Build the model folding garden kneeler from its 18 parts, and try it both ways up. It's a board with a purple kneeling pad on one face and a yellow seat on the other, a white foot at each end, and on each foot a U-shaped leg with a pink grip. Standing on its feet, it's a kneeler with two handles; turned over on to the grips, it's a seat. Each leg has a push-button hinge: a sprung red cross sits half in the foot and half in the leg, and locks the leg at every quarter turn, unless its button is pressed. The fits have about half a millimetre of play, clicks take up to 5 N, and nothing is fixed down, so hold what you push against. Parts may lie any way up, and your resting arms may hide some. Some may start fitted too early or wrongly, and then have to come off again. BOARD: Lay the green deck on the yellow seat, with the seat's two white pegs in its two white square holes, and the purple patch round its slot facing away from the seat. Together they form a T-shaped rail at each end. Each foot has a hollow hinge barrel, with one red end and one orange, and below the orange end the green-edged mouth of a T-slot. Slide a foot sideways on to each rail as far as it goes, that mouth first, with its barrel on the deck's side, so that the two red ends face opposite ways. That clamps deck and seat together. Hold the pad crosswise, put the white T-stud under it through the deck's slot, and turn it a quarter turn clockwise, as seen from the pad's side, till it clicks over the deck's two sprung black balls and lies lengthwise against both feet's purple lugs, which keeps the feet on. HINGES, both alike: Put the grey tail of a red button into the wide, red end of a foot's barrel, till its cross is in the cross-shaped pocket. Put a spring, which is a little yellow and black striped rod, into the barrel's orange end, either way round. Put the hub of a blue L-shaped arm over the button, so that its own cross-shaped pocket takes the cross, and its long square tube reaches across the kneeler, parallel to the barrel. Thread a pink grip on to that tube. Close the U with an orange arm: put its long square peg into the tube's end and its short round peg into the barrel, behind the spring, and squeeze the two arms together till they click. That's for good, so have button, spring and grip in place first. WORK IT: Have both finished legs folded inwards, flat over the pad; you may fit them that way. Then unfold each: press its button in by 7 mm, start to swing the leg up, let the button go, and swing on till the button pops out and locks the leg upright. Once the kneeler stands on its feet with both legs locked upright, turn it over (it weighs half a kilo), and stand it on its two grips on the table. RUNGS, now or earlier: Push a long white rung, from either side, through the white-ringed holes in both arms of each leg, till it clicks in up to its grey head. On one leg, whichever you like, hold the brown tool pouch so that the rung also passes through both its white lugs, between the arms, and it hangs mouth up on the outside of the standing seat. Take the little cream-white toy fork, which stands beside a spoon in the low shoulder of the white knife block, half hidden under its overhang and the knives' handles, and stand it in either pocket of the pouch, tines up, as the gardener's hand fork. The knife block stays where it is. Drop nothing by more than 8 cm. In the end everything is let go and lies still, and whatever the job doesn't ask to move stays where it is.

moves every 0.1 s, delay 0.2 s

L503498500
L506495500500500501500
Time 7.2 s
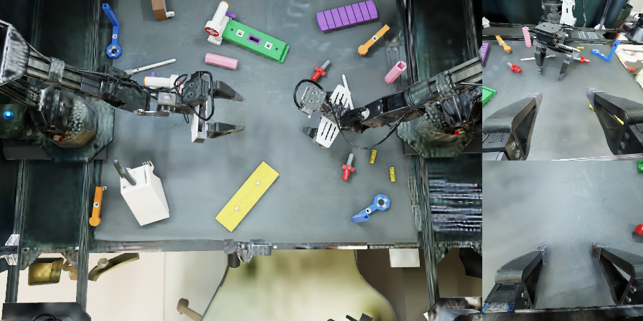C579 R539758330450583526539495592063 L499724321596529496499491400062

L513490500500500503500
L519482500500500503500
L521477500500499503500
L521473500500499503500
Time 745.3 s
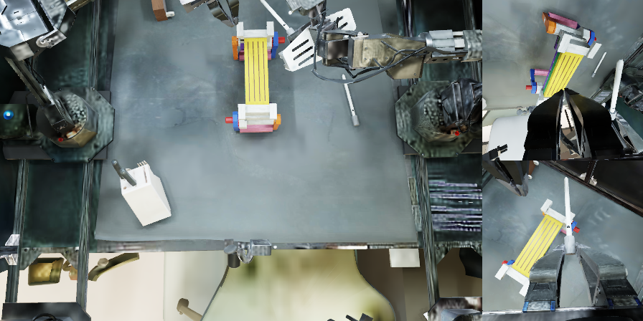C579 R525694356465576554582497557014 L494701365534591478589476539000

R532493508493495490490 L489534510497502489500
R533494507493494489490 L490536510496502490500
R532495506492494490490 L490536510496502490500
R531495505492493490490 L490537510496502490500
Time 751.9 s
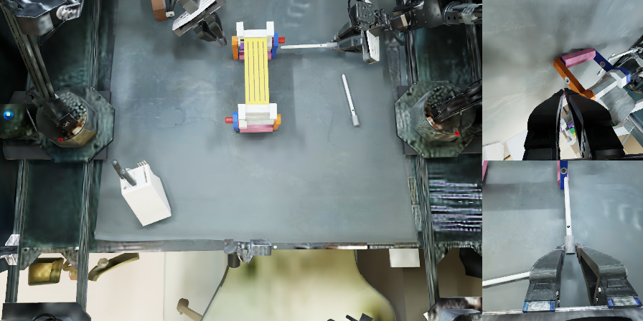C579 R556749375423564499497499600014 L487743374561570462580448530000

R497497499 L507500498
R496496499 L507500498
R496496499 L505501498
R497497500 L503500498
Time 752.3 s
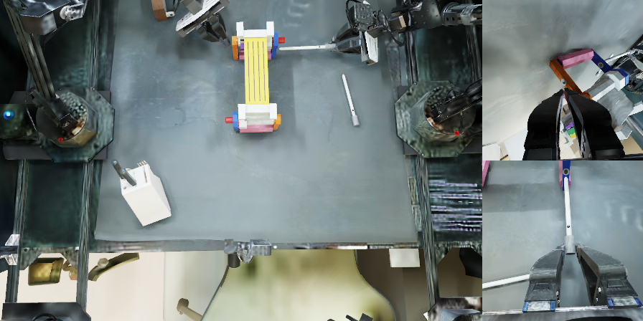C579 R555749374423564498497499600014 L489743374561570462579448531000

R499497501 L502499498
R500497501 L501500498
R500497501 L501500498
R500497501 L501500498
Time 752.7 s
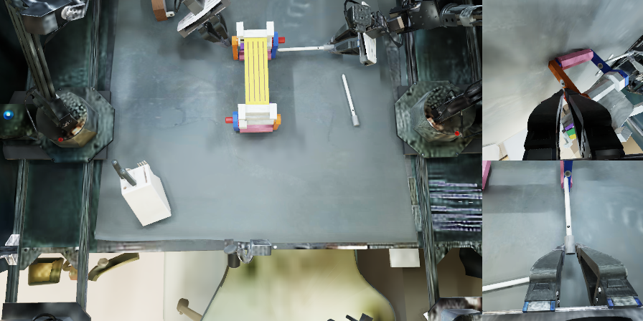C579 R554749374423564498497499600014 L490743374561570462579448531000

R500498501 L501500498
hold
hold
hold
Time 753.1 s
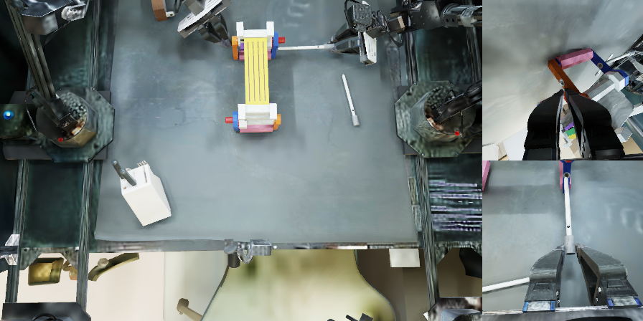C579 R554748374423564499497498600014 L490743373561569462579448532000

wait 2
R499500500
hold
R497500500
R496500501
R495499501
R494499502
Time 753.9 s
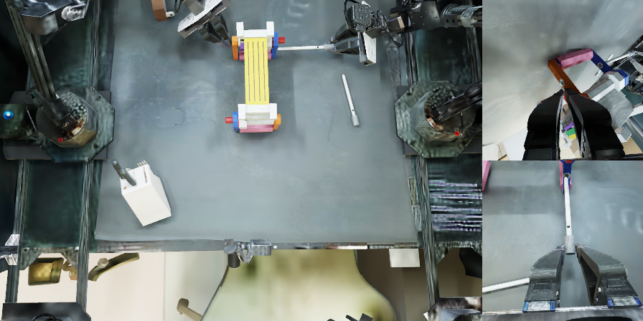C579 R554748374423564499497498600014 L490743373561569462579448532000

R494500503
R492499503
R490499503
R489499503
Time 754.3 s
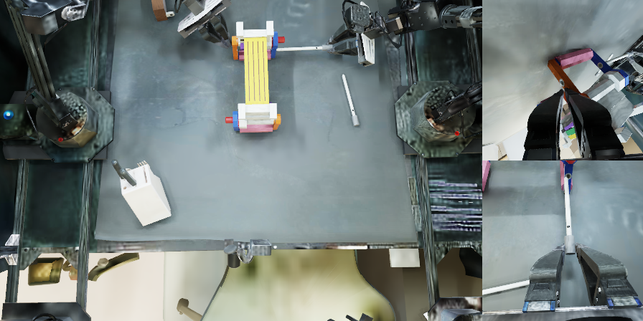C579 R553748373423564499497498600014 L490743373561569462579448532000

R500500500
R500500500500500500490
hold
hold
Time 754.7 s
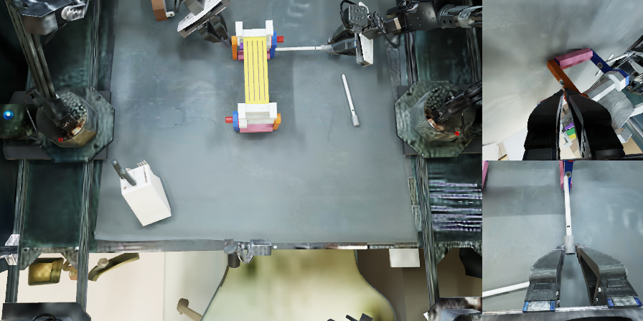C579 R552749374424565499498499600014 L490743373561570462579448532000

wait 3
R501499501
R503500500
R505500500
R505500501
R504499501
R504500502
R503500502
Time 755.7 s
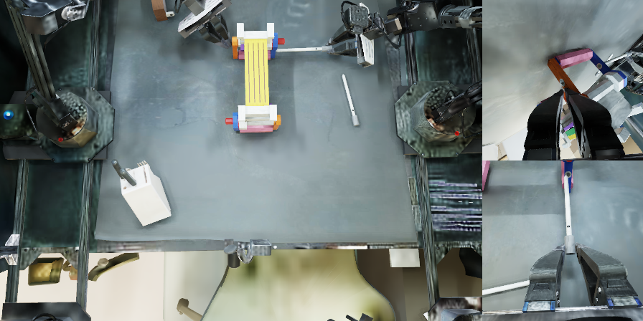C579 R553749373424565499497499600014 L490743373561569462579448532000

R503500502
R503500502
R503500502
R503501501
R502500501
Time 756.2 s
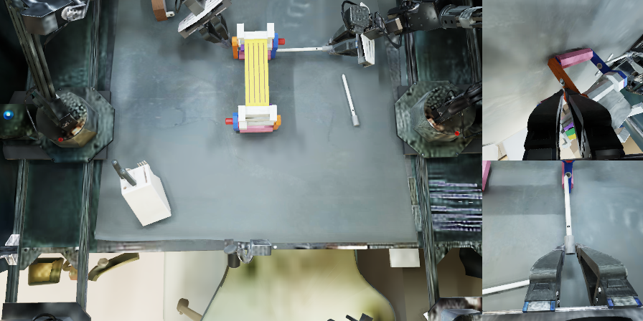C579 R553748373424565499497499600014 L490743373561569462579448532000

hold
hold
hold
hold
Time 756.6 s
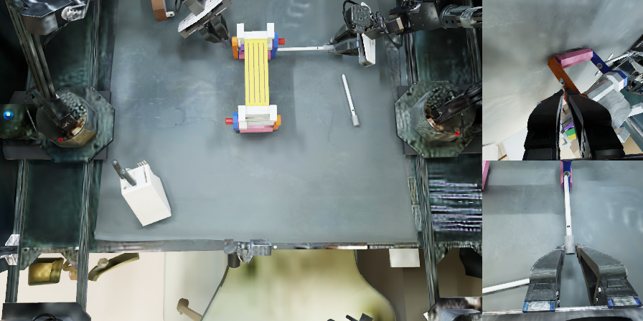C579 R554748373424565499498499600014 L490743373561569462579448532000

hold
R500500500
R502500501
R503500501
R503499501
R503499501
R502499500
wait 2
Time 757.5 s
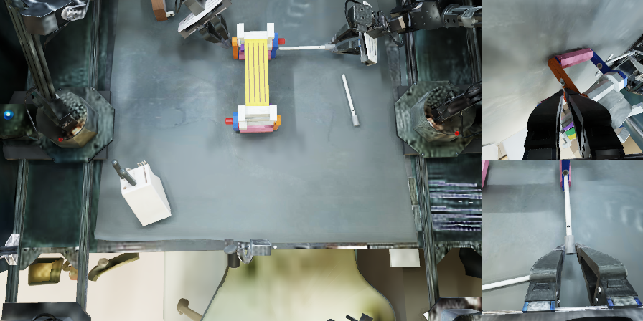C579 R555748374424565499497498600014 L490743373561569462579448532000

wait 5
R499500500
R497500500
R495500500
R494500500
R493501499
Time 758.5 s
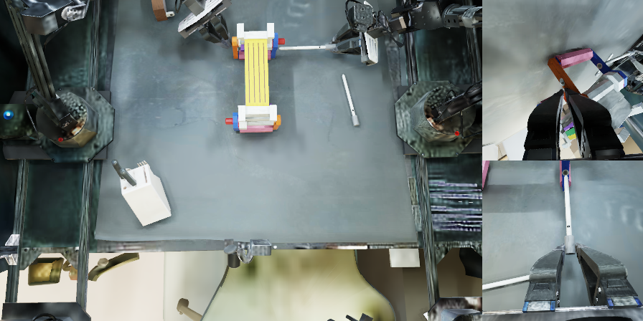C579 R555748374424565499498499600014 L490743373561569462579448532000

R491500499
R490500501
R490500501
R489499502
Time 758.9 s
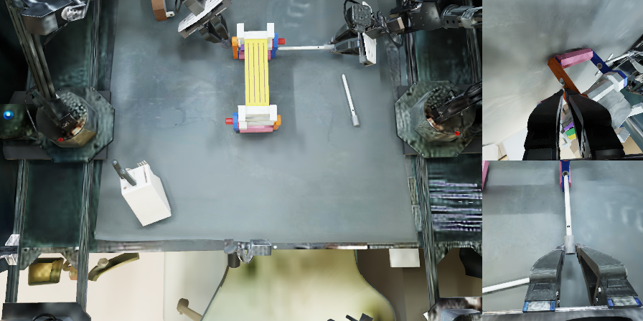C579 R554748374424565499498499600014 L490743373561569462579448532000

R490499502
R490500502
R490500502
R490500501
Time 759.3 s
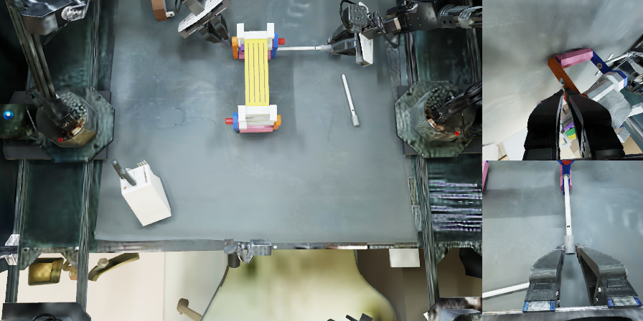C579 R552748374424565499498499600014 L490743373561569462579448532000

R491499502
R492500502
R493500502
R494500501
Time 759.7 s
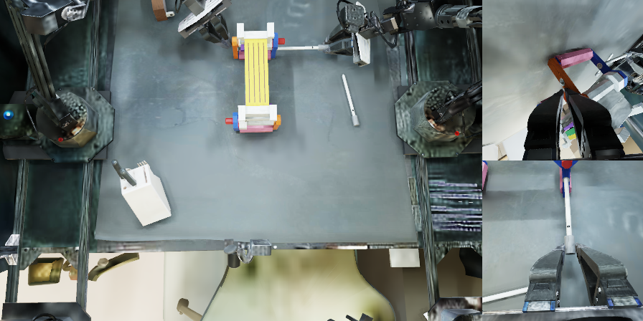C579 R550748374424565499498499600014 L490743373561569462579448532000

R495500502
R496499502
R496499502
R496500501
R496499501
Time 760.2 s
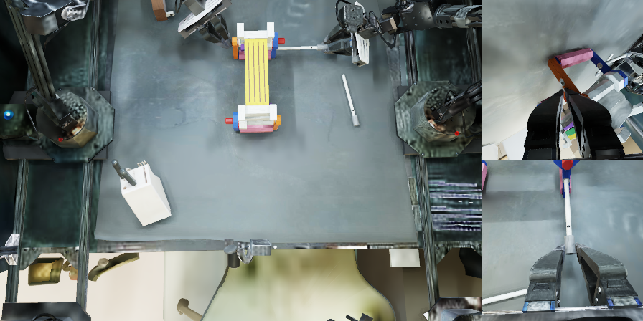C579 R550748374424565499498499600014 L490743373561569462579448532000

R498499501
hold
hold
hold
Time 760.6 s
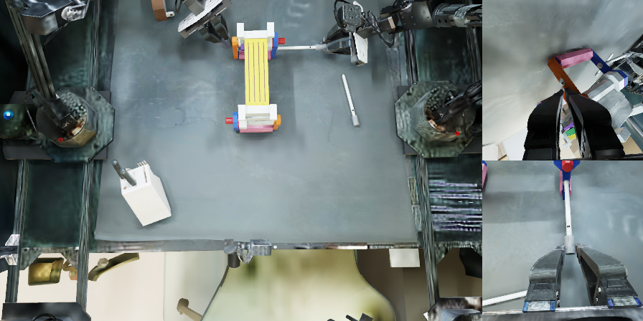C579 R549748374424565499498499600014 L490743373561569462579448532000

R498500500
R496500500
R495500500
R494501500
R494501499500500501490
R494501499
R494500500
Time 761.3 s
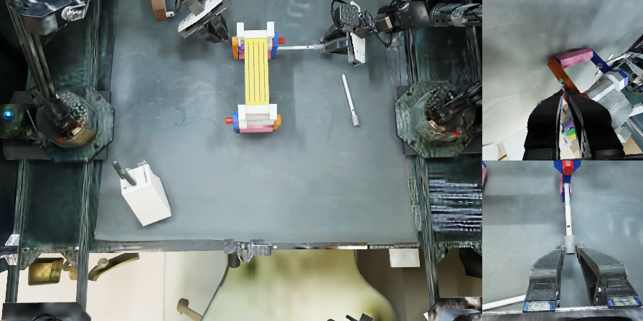C579 R547748374424565499498499600014 L490743373561569462579448532000

R493501500
R496500500
R496500500
R495500500500500501490
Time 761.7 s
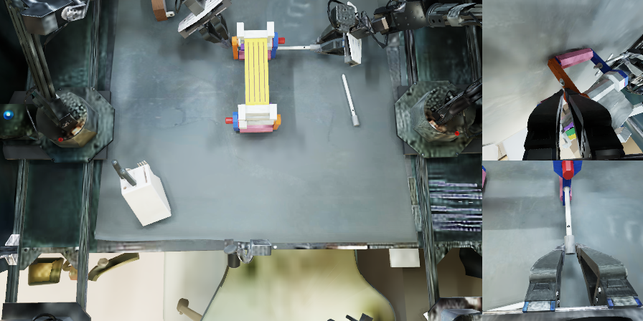C579 R545749374423564499498499600014 L490743373561569462579448532000

R494500500
R495500500
R495500500
R494500500
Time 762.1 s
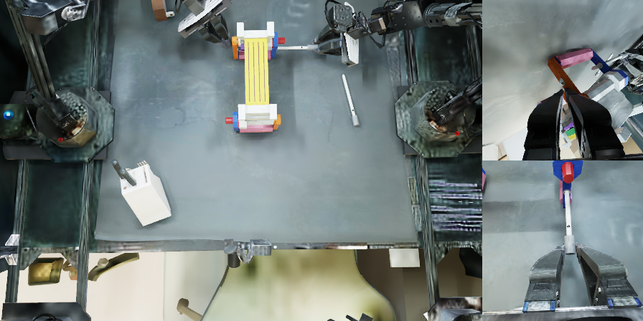C579 R543749374423564499498499600014 L490743373561569462579448532000

R493500500
R495500501
R495500500
R494499500
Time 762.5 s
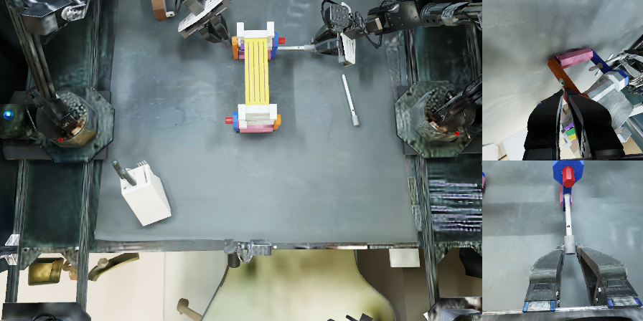C579 R541749374423564499498499600014 L490743373561569462579448532000

R493500500
R495500500
R495499500
R494499500
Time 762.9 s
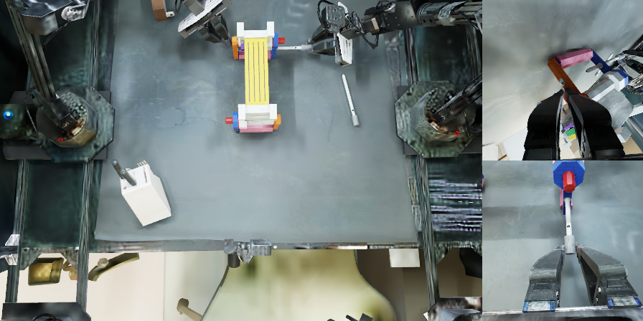C579 R539749374423564499498499600014 L490743373561569462579448532000

R494499500
R495500500
R495500500
R494499500
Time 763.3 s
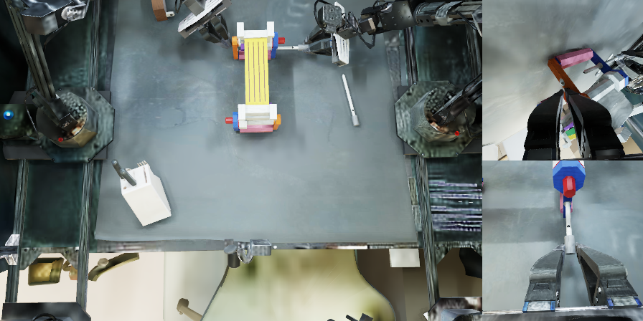C579 R537749374423564499498499600014 L490743373561569462579448532000

R494500500
R495500500
R495500500
R494499500
